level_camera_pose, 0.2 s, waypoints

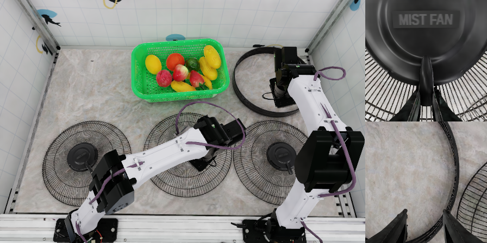R 359 742 440, 32 91 27, 19 22 -96, 35. L 61 762 219, -6 99 8, 70 -2 71, 12. Camera 857, 0 91 42, 100 0 0
R590685360532591527519522404035 L515691305494599508570498571012

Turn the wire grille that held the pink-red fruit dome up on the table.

R598689354549587505514499401036 L512692306487598512570501571000
